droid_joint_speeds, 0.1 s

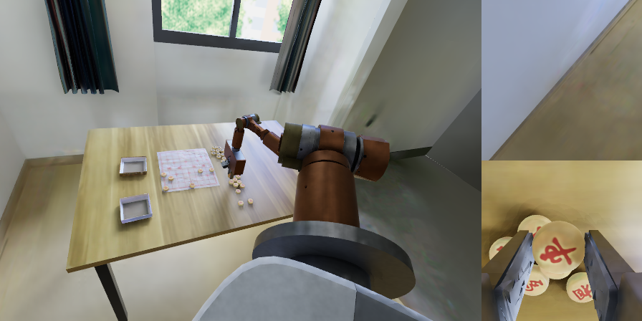R joints 97 -44 -62 -68 51 93 -68, 456 -808 44, 0 0 -100, 74 -67 0, 23. L joints 73 98 -94 -82 10 45 -17, 611 471 -73, 65 2 -76, 2 -100 -1, 84. Base. Head -62 45. Camera 140 -46 778, 27 -74 -61, -87 -46 17

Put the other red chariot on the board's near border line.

[0.35, -0.13, -0.21, -0.21, -0.13, 0.08, 0.19, 0.86, 0.00, 0.00, 0.00, 0.00, 0.00, 0.00, 0.00, 0.01, 0.000, 0.000, 0.02, 0.00, 0.00]
